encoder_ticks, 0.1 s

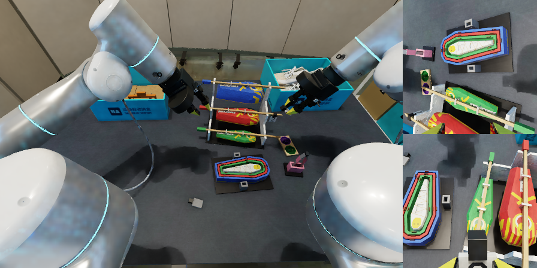R joints -103 101 -15 112 -52 22 -5, 636 -309 238, 1 52 -85, 100 7 5, 29. L joints 72 75 0 124 82 15 41, 606 15 277, 0 -58 -82, 0 82 -58, 40. Camera 141 35 736, 61 -2 -79, -3 -100 0
872,3195,1873,3325,1459,2294,1987,29,2873,2902,2049,3464,2976,2217,2510,40

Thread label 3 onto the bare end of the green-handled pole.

930,3206,1865,3401,1481,2340,2062,0,2873,2902,2049,3464,2976,2217,2510,40
